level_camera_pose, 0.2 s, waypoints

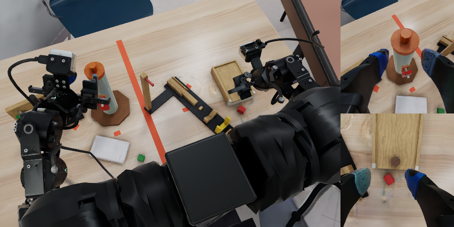R 209 703 411, -17 92 36, 92 2 40, 43. L -191 554 348, 14 51 85, 99 0 -17, 40. Camera 798, 0 91 42, 100 0 0
R552676353483592536592502540043 L452638337514551585599500483040

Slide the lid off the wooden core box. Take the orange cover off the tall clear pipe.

R553677354485593534593501537040
